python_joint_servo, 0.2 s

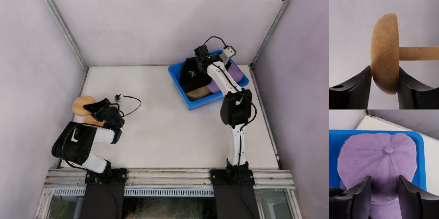R joints 16 127 120 -55 66 62, 519 -301 216, 45 -82 -36, -88 -47 -4, 36. L joints -16 88 19 69 -68 92, 292 398 192, 61 79 -1, -2 0 -100, 35. Camera -177 -7 965, 51 3 -86, 1 -100 -3
right.servo_j([0.282, 2.214, 2.096, -0.964, 1.145, 1.085])
right.gripper.move(0.036)
left.servo_j([-0.288, 1.527, 0.325, 1.203, -1.192, 1.607])
left.gripper.move(0.035)

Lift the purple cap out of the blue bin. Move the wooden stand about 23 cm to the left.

right.servo_j([0.289, 2.164, 2.108, -0.953, 1.223, 1.110])
right.gripper.move(0.000)
left.servo_j([-0.287, 1.538, 0.306, 1.225, -1.167, 1.603])
left.gripper.move(0.000)
